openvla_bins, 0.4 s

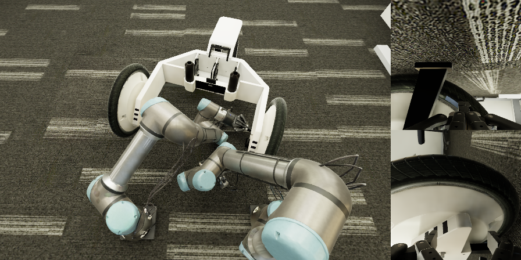R 220 130 956, 87 -28 40, -18 57 80, 73. L 310 -3 1162, 88 45 11, 35 -80 48, 1. Camera 1076, 1 -50 -86

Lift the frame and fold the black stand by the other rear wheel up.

141 129 128 128 128 128 209 128 128 128 128 128 128 0
